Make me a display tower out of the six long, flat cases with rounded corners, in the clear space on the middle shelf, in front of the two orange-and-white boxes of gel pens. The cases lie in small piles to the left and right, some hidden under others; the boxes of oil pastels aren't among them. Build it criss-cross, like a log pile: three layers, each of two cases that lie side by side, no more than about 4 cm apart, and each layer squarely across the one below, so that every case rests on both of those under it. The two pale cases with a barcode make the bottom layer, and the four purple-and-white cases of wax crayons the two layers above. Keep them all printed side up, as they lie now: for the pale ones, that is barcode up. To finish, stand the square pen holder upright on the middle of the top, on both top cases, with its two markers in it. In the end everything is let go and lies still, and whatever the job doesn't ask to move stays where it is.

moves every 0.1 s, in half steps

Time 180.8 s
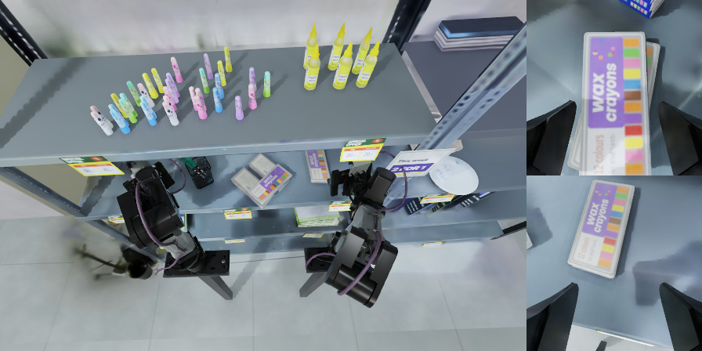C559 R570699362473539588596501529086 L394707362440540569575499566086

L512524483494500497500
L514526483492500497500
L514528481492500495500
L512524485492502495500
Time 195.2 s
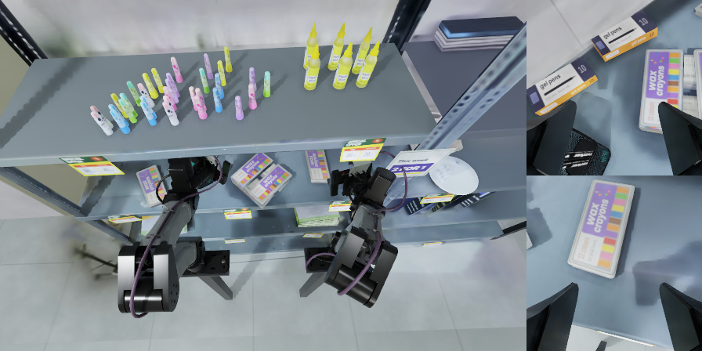C559 R570699362473539588596501529086 L465679371549520585583520448085

L437508464499476488500
L433514463497472486500
L443520466495476485500
L443520466494474483500
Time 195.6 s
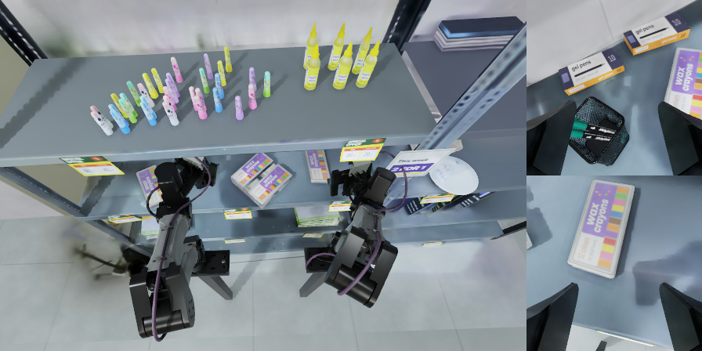C559 R570699362473539588596501529086 L453677368534514593591519464085

L439522468494472481500
L445524469494474483500
L445524469494474483500
L440524472496472483500
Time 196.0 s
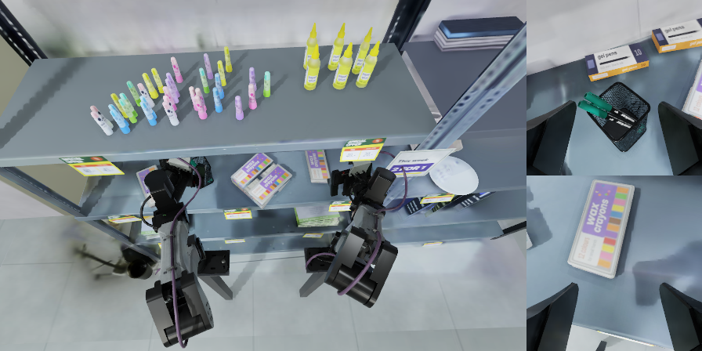C559 R570699362473539588596501529086 L441676365518511598597515481085

L446526475496476483500
L442528476497474486500
L438520478499472486500
L444514480503474490500
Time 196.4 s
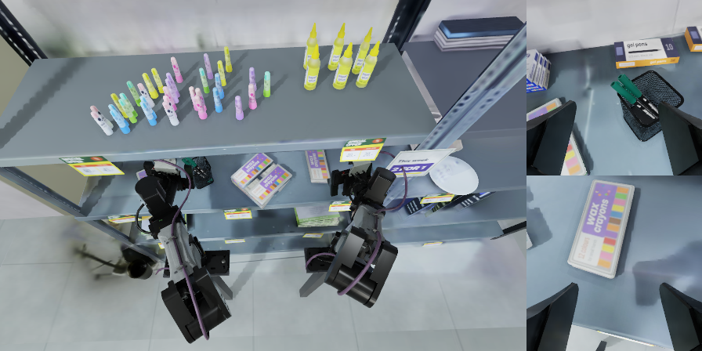C559 R570699362473539588596501529086 L429677361501511599599511498085

L437512486505472492500
L431516489503470492500
L433518491503470492500
L428522495501466492500
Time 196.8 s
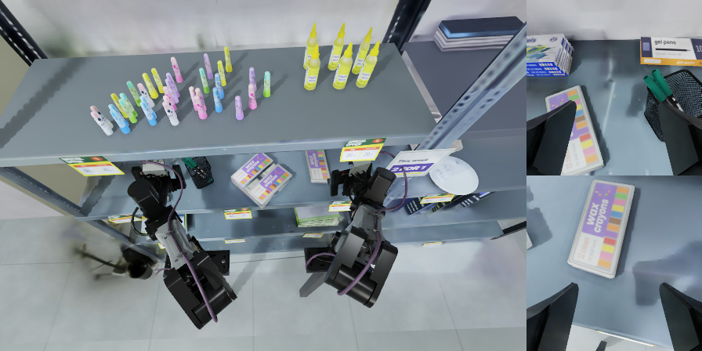C559 R570699362473539588596501529086 L419680360488512599599507512085

L422524498501462494500
L424524499501464494500
L421530502497462494500
L421528510496462496500
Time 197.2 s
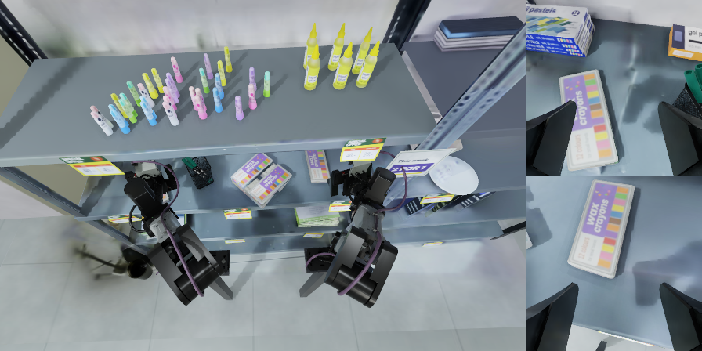C559 R570699362473539588596501529086 L409689361474521594596502526085

L426520515498464498500
L428518519498466498500
L432514521498468500500
L437518524498470498500
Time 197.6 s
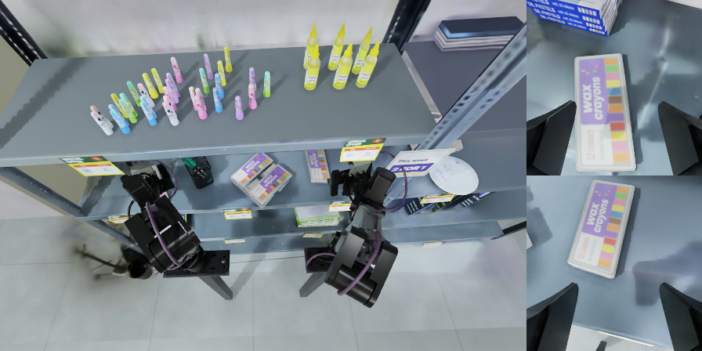C559 R570699362473539588596501529086 L399699363462532587592500540085

L454508520500476500500
L465506513502482500500
L473504509504486502500
L479510508502488500500
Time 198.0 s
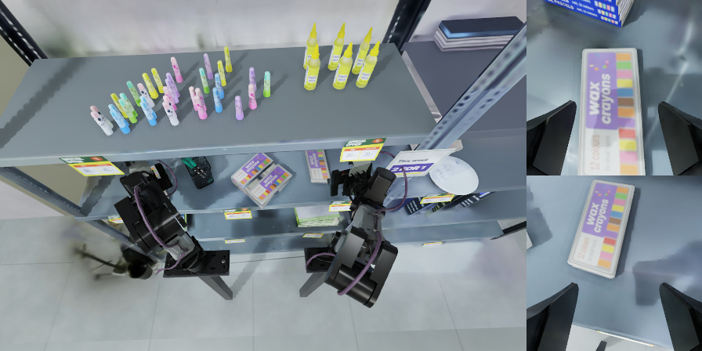C559 R570699362473539588596501529086 L396705364457537582589500546085

L481510508502490500500
L483500510504490502500
L483496510506492503500
L485494511506492503500
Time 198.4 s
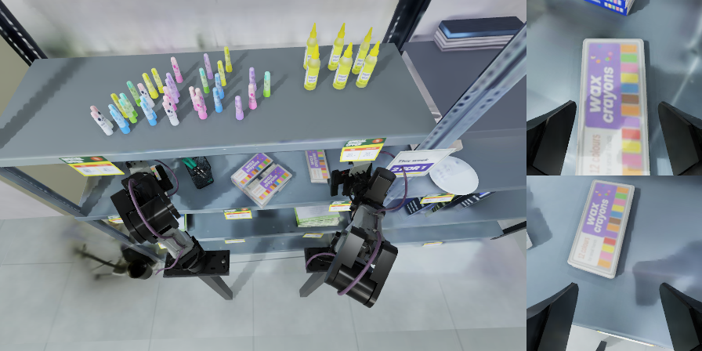C559 R570699362473539588596501529086 L395709364456540580588500548085

L485496509506492503500
L485496509504492502500
L487496509504494502500
L489490509506494503500
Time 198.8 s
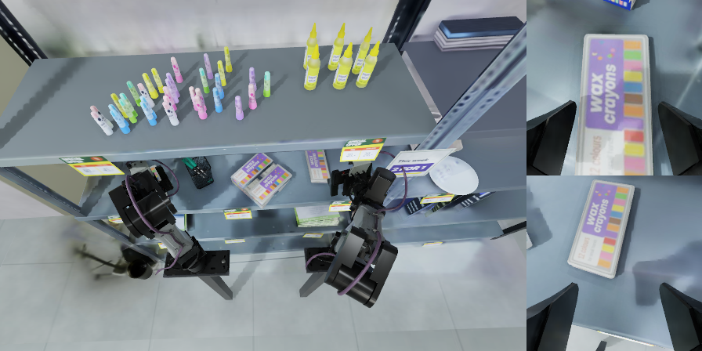C559 R570699362473539588596501529086 L394711364455541579587500550085

L491486509506494503500
L491484507508496503500
L491484507508496503500
L491484507508496503500
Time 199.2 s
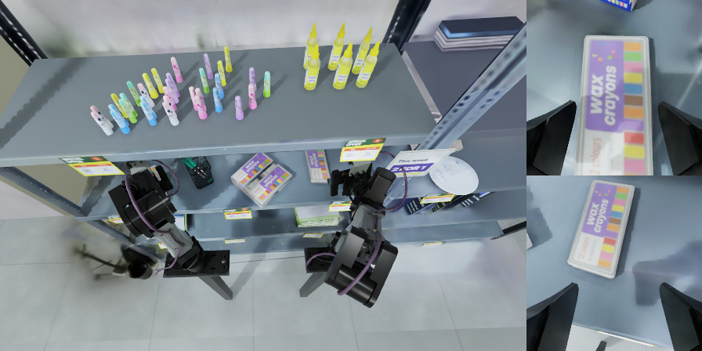C559 R570699362473539588596501529086 L394711364454541579587500550085

L493486507506496503500
L493488505504496500500
L496492504
L498494502
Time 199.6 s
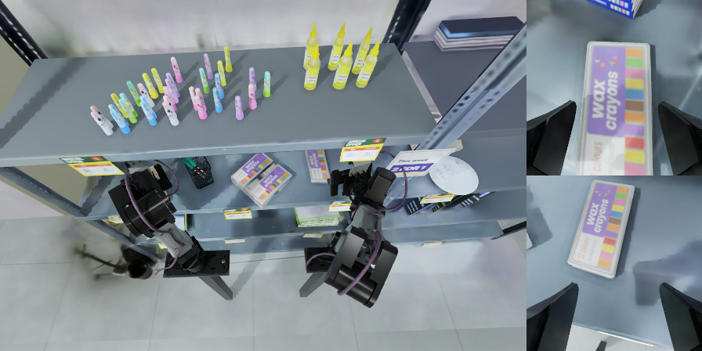C559 R570699362473539588596501529086 L393710365453539579586499551085

hold
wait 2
L500506500
L500514500
L500520500
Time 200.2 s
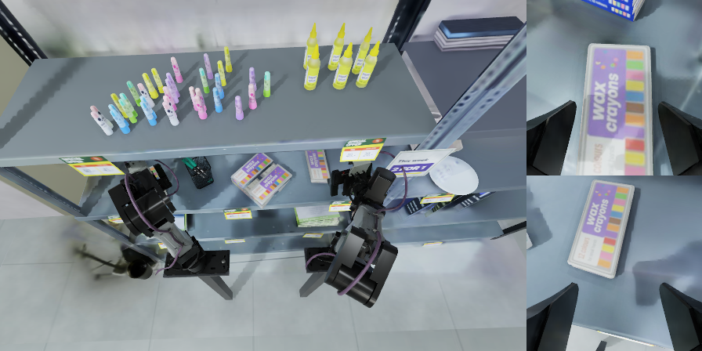C559 R570699362473539588596501529086 L392710365453538579586499552085

L502526498
L502526496
L502524496
L505526494
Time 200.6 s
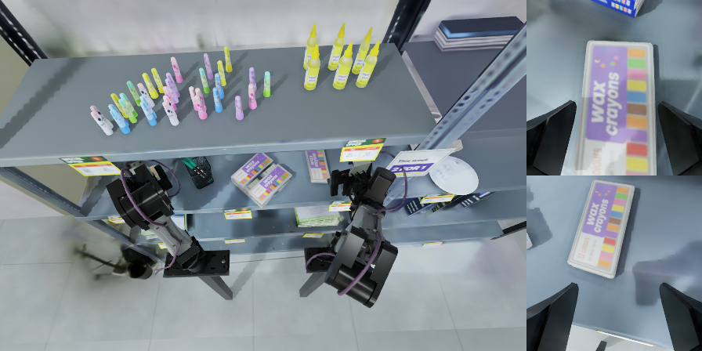C559 R570699362473539588596501529086 L392713366453538579586499552085

L507522493
L507516491
L507514491
L509518489
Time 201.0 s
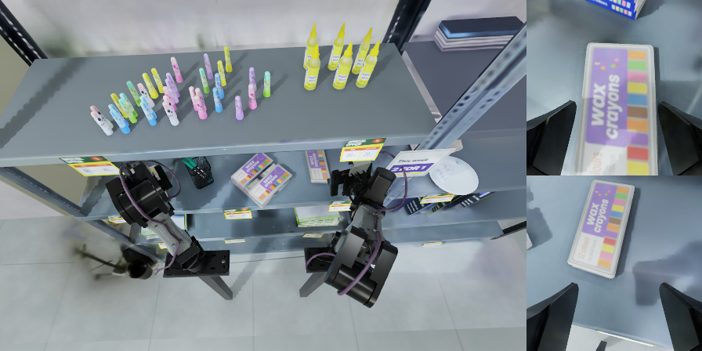C559 R570699362473539588596501529086 L392712366452536580586499552085

L509520489
L511520487
L511520487
L509514489
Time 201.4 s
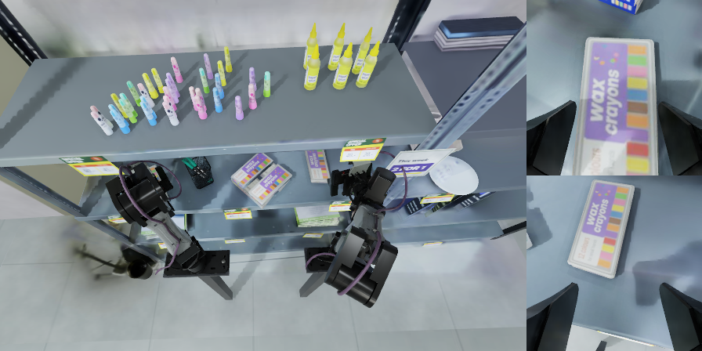C559 R570699362473539588596501529086 L392714365453538579586499552085

L505510494
L502504498
hold
hold
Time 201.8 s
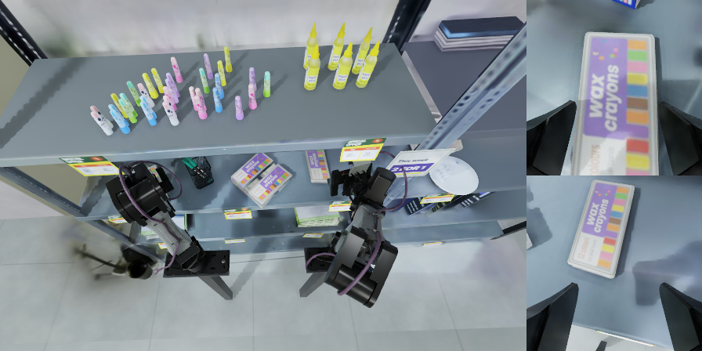C559 R570699362473539588596501529086 L393715365453539579586499552085

hold
L500500500500500500479
L500500500500500502479
L500500500500500502485
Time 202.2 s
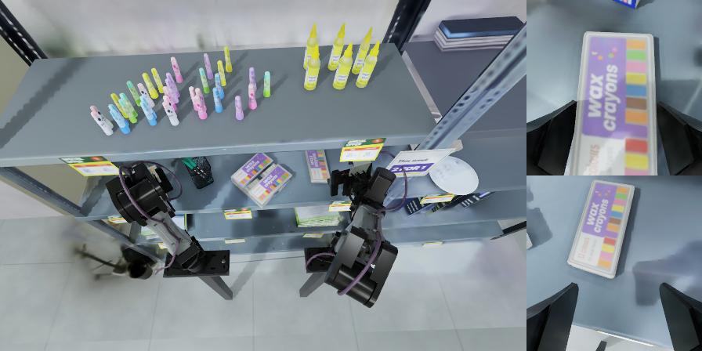C559 R570699362473539588596501529086 L393715365453539579586499552080

L500500500500500500485
L500500500500500500485
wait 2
L500484500
L500468500
L507446491500498500490
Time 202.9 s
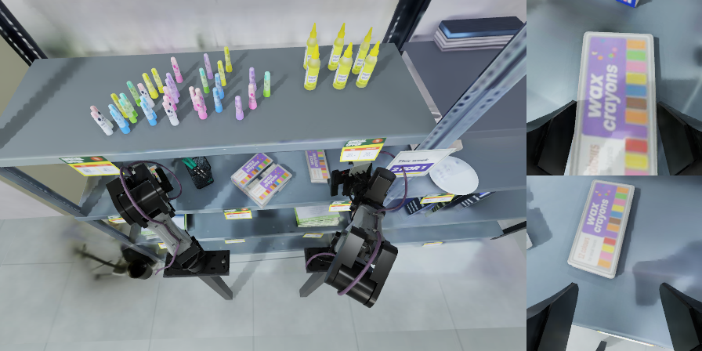C559 R570699362473539588596501529086 L393714364453539579586499552080

L512424485502494502490
L525420472502488502490
L538434458498482498490
L548460442493476491490
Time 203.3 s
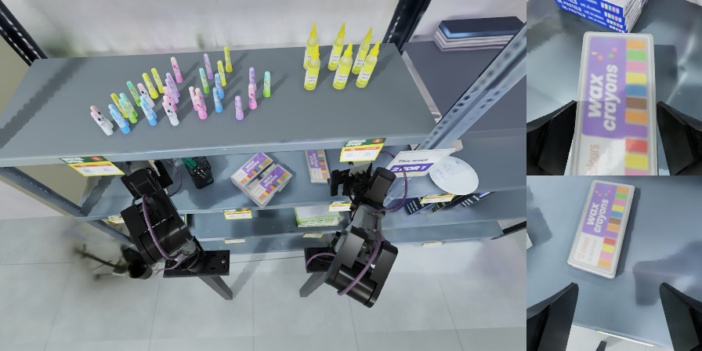C559 R570699362473539588596501529086 L398698362449532580584501554080

L547474432491470489490
L543484428489466489490
L542490424489464489490
L540492423489464491490
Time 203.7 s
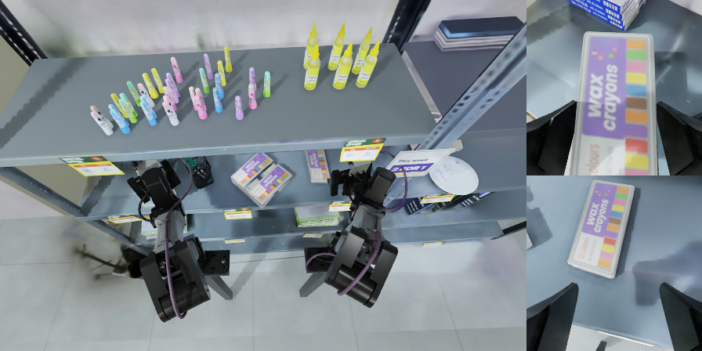C559 R570699362473539588596501529086 L407691356442533575579499562080

L538492421489466491490
L538490421489470493490
L536482423490474495490
L539470429492484497490
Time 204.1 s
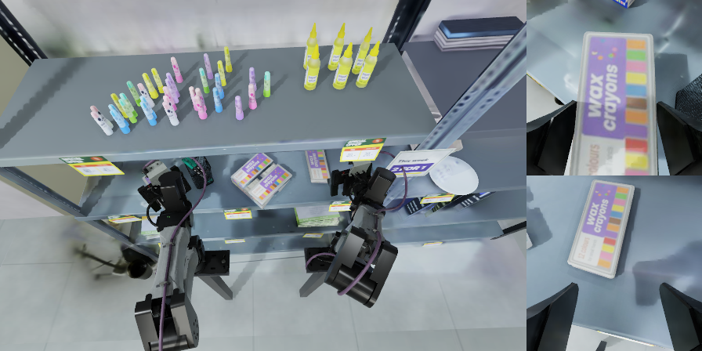C559 R570699362473539588596501529086 L417691347439537570575499566080

L541458434496492500490
L546454436498504500490
L551462435498514500490
L546468438498524502490
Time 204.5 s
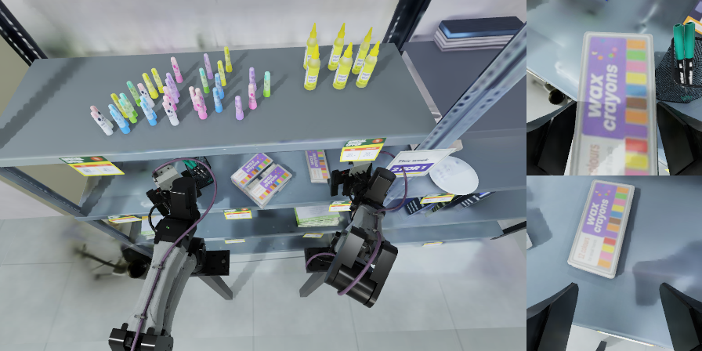C559 R570699362473539588596501529086 L429686341448537577583498556080

L542472444496528502490
L535476451496532502490
L534478457498534502490
L538480465500538502490
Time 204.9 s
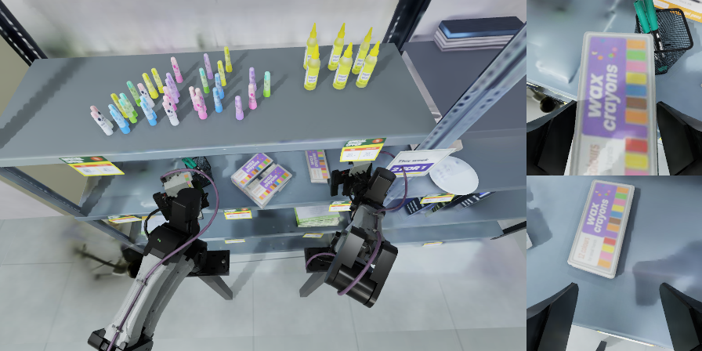C559 R570699362473539588596501529086 L438684337467537587593499536080

L545480470500542502490
L550468485506538497490
L555452497515534489490
L557446512520526484490
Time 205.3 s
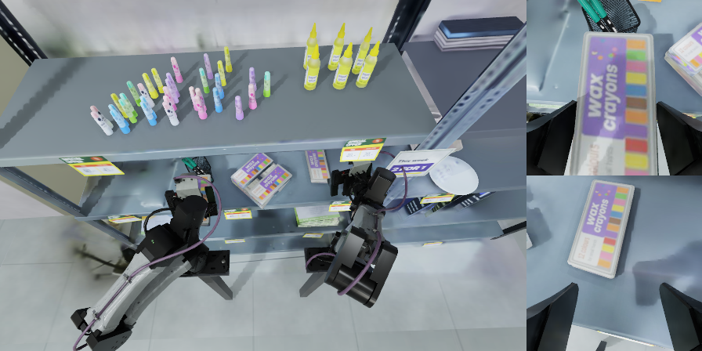C559 R570699362473539588596501529086 L450684335491538592600500509080

L562442520522524480490
L558442526522518478490
L565454534520516482490
L575468539515516485490
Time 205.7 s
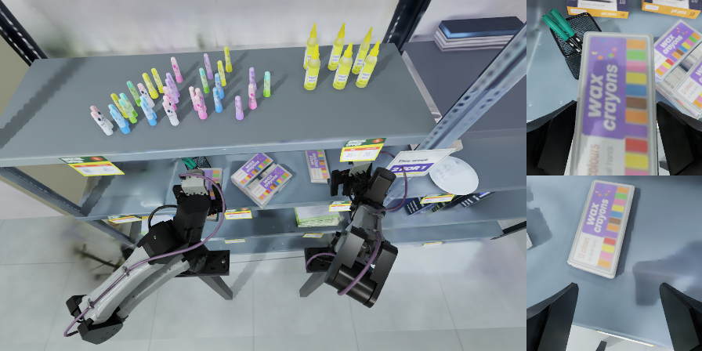C559 R570699362473539588596501529086 L459679339503532595600492499080

L569480535511516491490
L570486541509512493490
L572484547511510489490
L559482538511508489490
